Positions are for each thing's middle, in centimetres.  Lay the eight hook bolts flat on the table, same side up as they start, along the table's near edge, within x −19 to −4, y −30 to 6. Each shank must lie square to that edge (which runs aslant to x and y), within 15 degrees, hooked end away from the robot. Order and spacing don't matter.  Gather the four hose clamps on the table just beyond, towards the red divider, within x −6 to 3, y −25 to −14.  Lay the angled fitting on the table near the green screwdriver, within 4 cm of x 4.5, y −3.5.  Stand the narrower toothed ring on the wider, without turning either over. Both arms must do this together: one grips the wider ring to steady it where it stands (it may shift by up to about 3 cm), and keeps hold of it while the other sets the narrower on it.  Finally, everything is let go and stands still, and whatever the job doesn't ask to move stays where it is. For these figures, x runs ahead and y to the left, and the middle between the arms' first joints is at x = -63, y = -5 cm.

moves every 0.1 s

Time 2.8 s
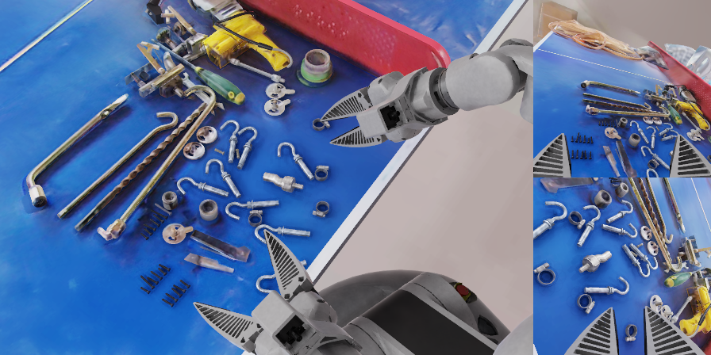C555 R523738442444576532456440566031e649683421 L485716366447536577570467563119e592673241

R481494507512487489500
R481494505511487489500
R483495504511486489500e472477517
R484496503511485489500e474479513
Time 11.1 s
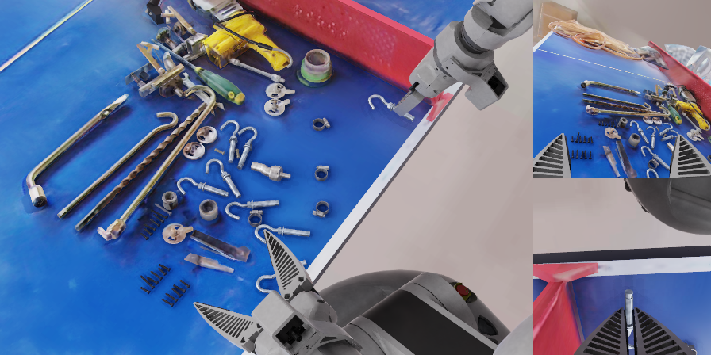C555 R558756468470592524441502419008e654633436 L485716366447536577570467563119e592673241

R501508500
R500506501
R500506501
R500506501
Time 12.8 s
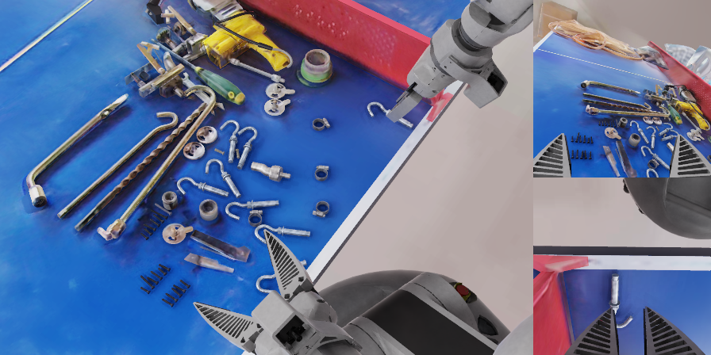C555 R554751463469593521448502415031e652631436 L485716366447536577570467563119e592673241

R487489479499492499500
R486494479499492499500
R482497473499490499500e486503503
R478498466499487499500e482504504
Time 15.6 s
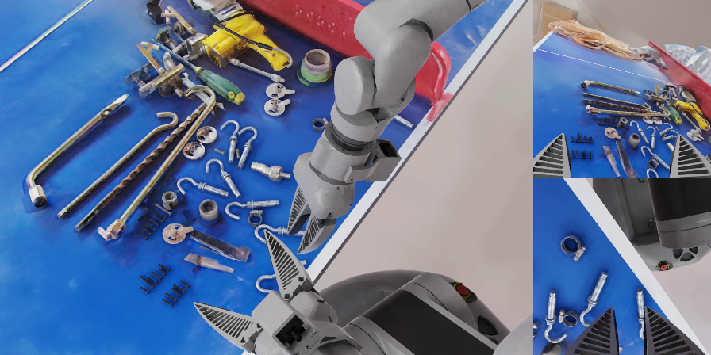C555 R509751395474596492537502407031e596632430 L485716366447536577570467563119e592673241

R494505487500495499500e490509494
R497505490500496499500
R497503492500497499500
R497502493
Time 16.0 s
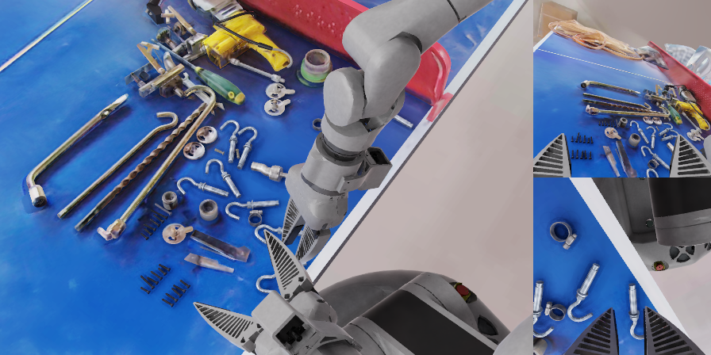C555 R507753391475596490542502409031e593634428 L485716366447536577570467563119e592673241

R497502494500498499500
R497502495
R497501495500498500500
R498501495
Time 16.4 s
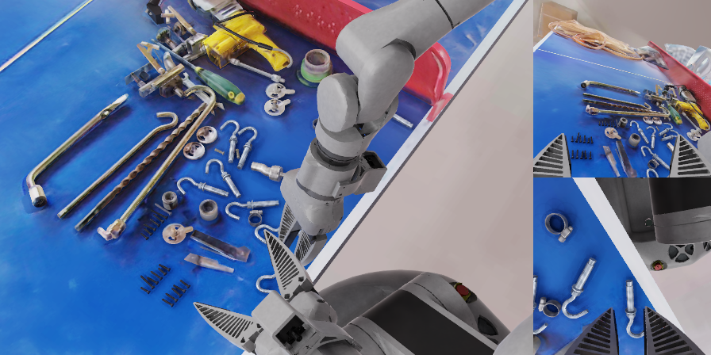C555 R506754390476597490544501410031e591635426 L485716366447536577570467563119e592673241

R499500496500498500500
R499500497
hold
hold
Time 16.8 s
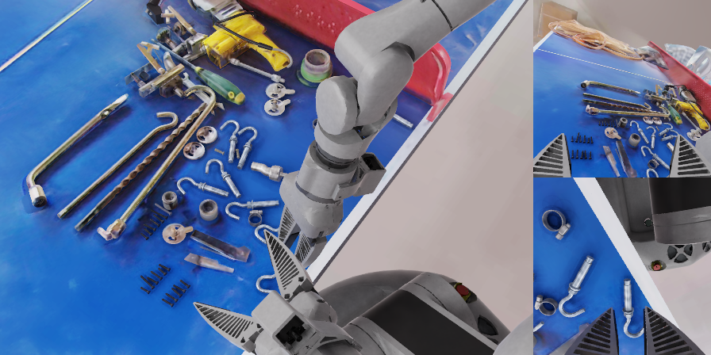C555 R505754389476597490545501411031e590635426 L485716366447536577570467563119e592673241

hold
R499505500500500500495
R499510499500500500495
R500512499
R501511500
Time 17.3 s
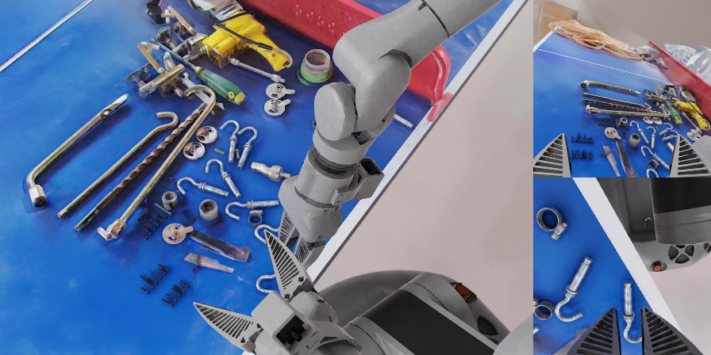C555 R505757389476597490545502411026e590637426 L485716366447536577570467563119e592673241

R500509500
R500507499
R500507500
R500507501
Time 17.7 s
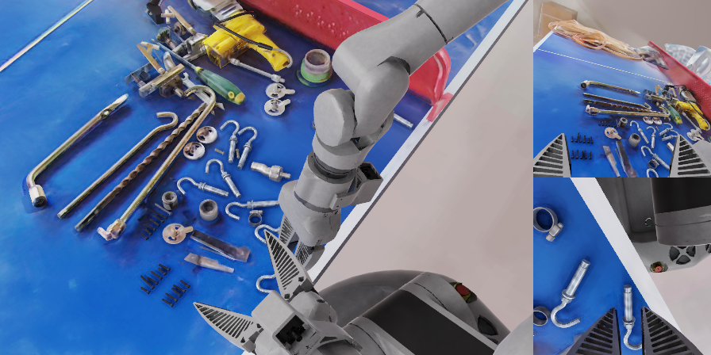C555 R505760389476597490545502411026e590639425 L485716366447536577570467563119e592673241

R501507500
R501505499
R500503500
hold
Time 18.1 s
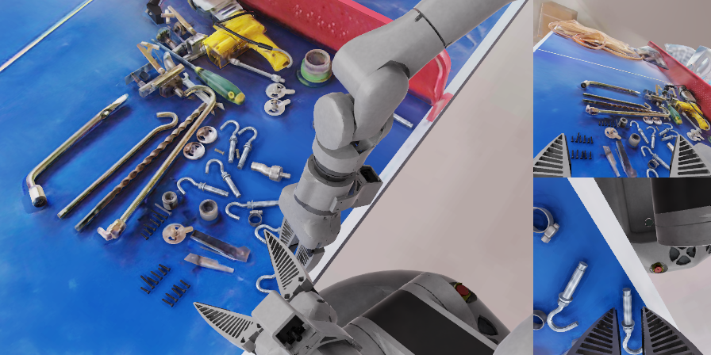C555 R505761389476597489545501411026e590640425 L485716366447536577570467563119e592673241

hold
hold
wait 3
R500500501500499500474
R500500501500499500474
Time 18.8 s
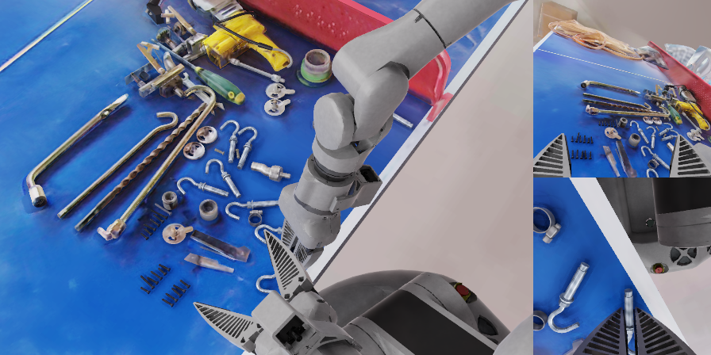C555 R505761389476597490545502411009e590640425 L485716366447536577570467563119e592673241

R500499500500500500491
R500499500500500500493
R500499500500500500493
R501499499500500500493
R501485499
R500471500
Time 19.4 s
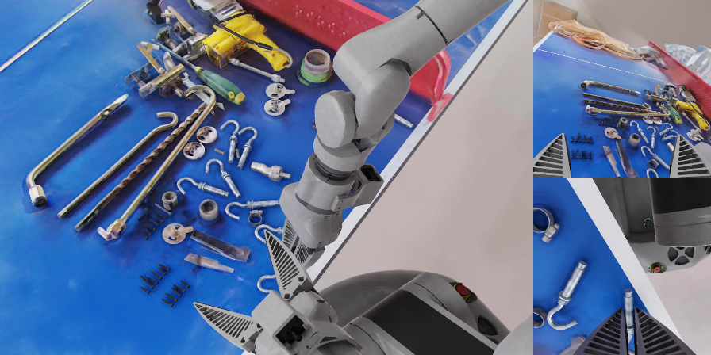C555 R505758388476597489545501411008e591638426 L485716366447536577570467563119e592673241

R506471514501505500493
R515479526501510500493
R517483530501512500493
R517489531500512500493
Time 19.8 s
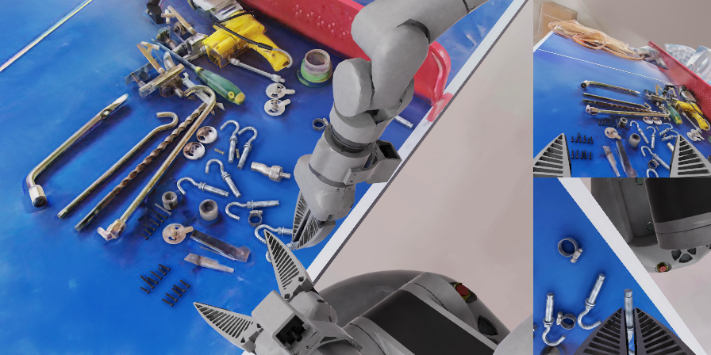C555 R510750396475597493534501406008e597633430 L485716366447536577570467563119e592673241

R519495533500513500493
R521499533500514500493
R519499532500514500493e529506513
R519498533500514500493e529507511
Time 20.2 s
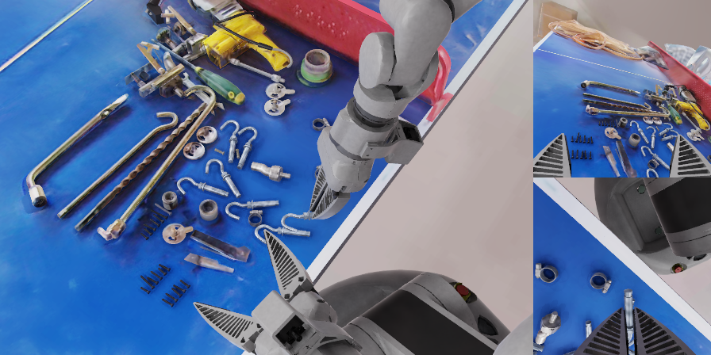C555 R518749409474597498515502401008e608633435 L485716366447536577570467563119e592673241

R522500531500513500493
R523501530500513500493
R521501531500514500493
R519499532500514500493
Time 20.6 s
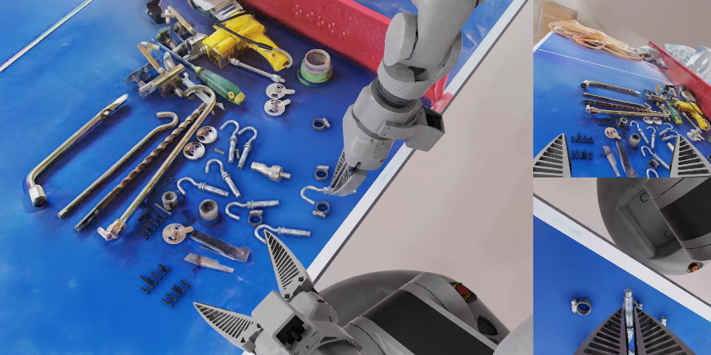C555 R527750421475597502497502400008e619634438 L485716366447536577570467563119e592673241

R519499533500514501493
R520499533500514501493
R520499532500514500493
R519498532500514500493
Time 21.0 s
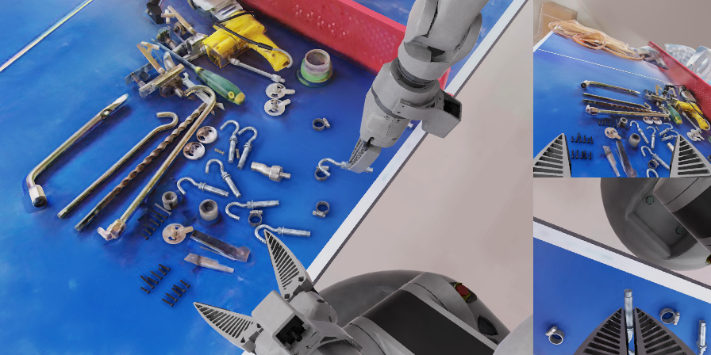C555 R535750433475597507478501402008e628634439 L485716366447536577570467563119e592673241

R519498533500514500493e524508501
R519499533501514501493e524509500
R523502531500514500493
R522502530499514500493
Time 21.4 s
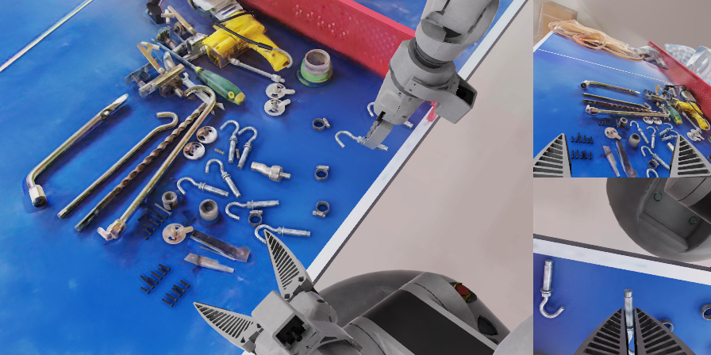C555 R543749446477597512460502408008e637636439 L485716366447536577570467563119e592673241

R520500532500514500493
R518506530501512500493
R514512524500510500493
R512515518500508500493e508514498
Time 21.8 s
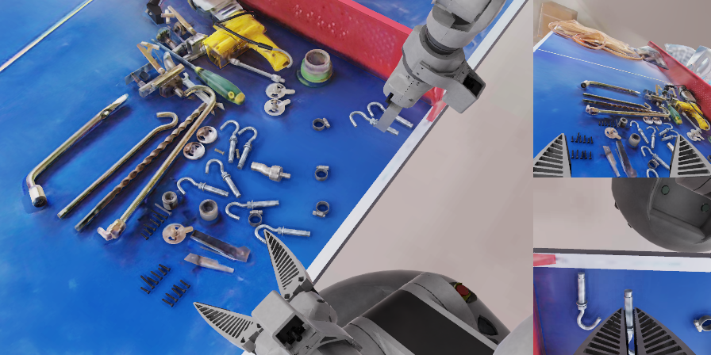C555 R549752456479596515447502415008e642638439 L485716366447536577570467563119e592673241

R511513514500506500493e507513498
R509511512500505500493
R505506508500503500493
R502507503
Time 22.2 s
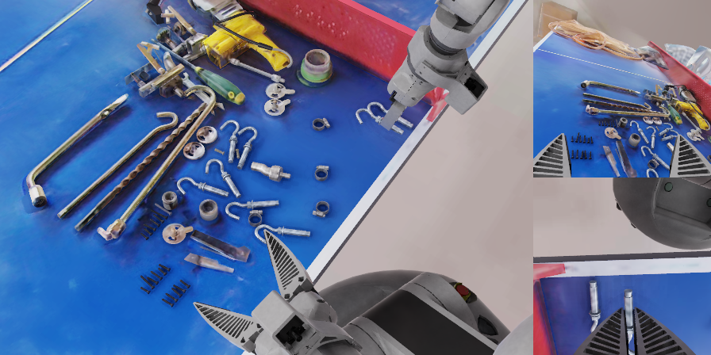C555 R551755459480597516442502419008e643641438 L485716366447536577570467563119e592673241

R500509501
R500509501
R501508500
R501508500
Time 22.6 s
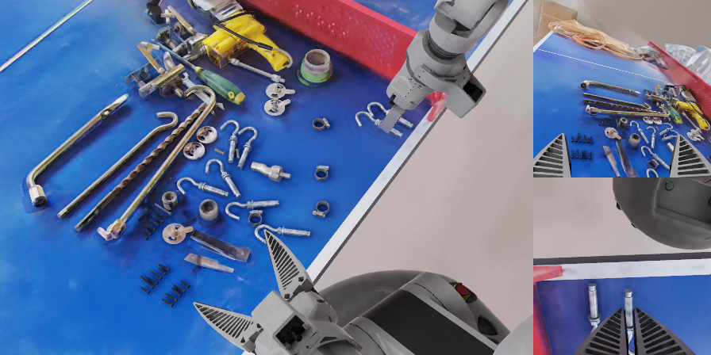C555 R551758460480596516442501419008e643642438 L485716366447536577570467563119e592673241

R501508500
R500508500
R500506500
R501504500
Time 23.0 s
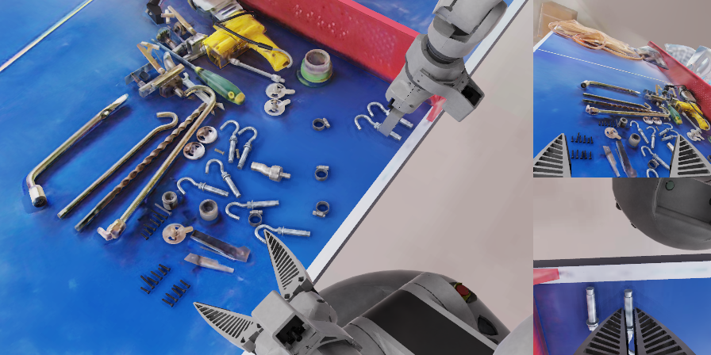C555 R551760459480597516442501419008e643643438 L485716366447536577570467563119e592673241

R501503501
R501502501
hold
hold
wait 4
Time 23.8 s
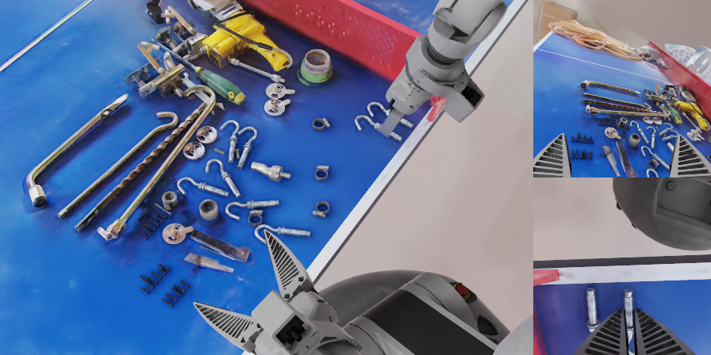C555 R552760460480597516442502419008e643643438 L485716366447536577570467563119e592673241

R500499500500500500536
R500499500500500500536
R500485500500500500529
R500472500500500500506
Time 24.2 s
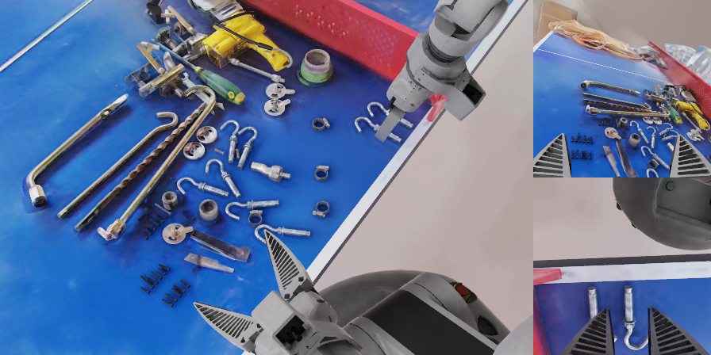C555 R552758460480597516442501419042e643643438 L485716366447536577570467563119e592673241

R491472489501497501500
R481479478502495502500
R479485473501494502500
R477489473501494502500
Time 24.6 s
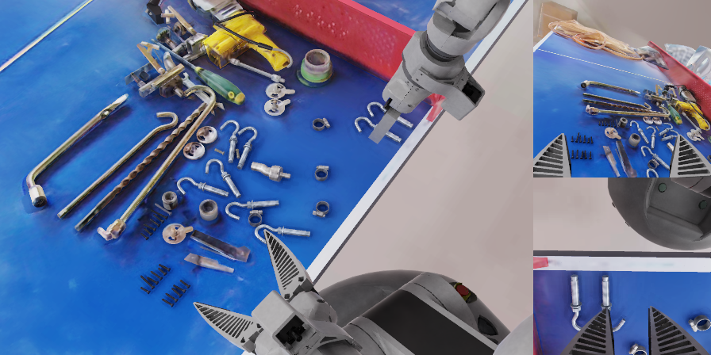C555 R546751452477596517447502415042e642640438 L485716366447536577570467563119e592673241

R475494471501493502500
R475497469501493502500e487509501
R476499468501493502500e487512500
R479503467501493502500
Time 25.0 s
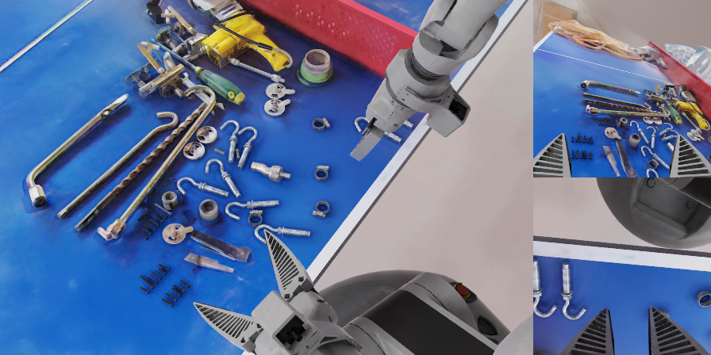C555 R537750441473595516455502411042e637642439 L485716366447536577570467563119e592673241

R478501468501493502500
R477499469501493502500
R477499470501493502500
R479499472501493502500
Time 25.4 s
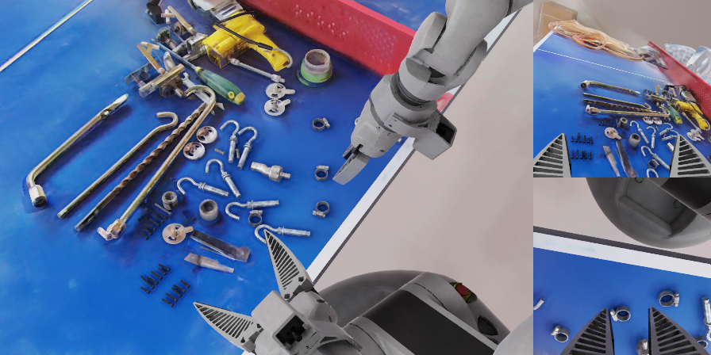C555 R528750430469594514463502407042e630644439 L485716366447536577570467563119e592673241

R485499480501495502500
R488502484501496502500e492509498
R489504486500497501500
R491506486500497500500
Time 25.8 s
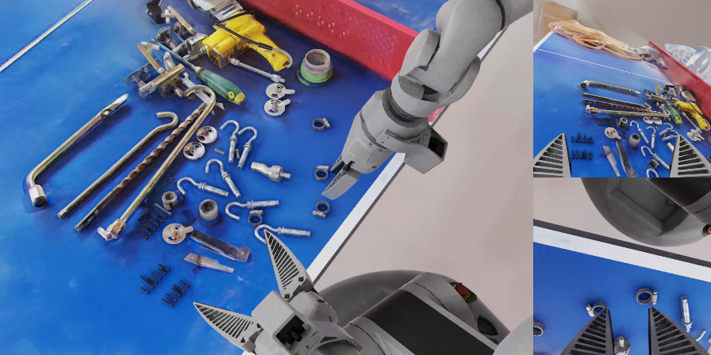C555 R524751423467593513467502405042e627646438 L485716366447536577570467563119e592673241

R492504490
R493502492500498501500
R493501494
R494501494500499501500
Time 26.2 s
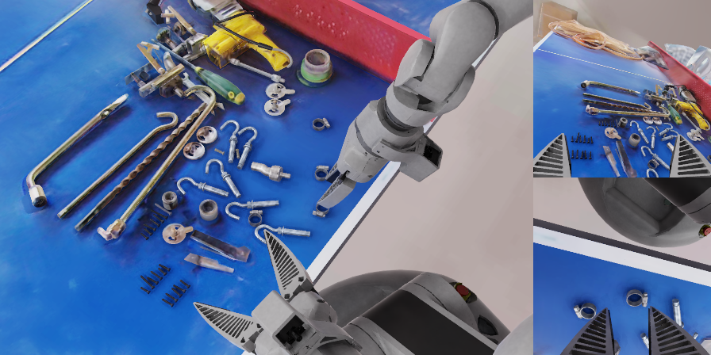C555 R522753421466593513469502405042e625648438 L485716366447536577570467563119e592673241

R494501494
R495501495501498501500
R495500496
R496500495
